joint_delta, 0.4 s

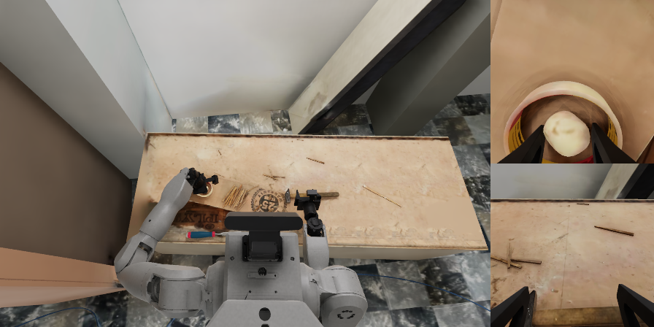R joints 31 -3 -3 126 -5 -28 2, 443 -239 142, 92 4 -40, 3 -100 -3, 74. L joints 11 45 -28 -98 -30 33 78, 489 281 37, 2 -19 -98, -98 -18 2, 39. Camera 9 31 1378, 43 2 -90, 2 -100 -1

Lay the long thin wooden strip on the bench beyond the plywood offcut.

R466332381456414372675454 L460572587426567489535502
